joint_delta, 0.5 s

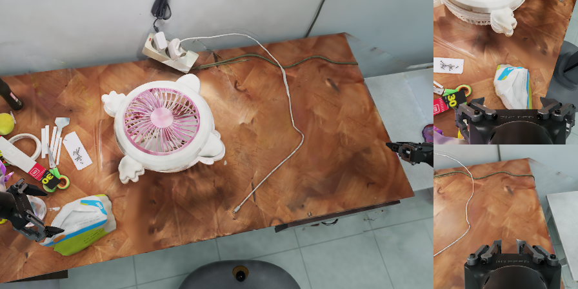R joints 12 1 -71 129 110 -27 36, 423 -305 181, 56 12 -82, 9 -99 -9, 27. L joints 153 -14 -96 -93 -25 20 72, 279 500 125, 5 -36 -93, -82 -55 17, 102. Camera 151 196 870, 36 -8 -93, -3 -100 8

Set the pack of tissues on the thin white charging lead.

R500500500500500500500501 L511537512479514556476500
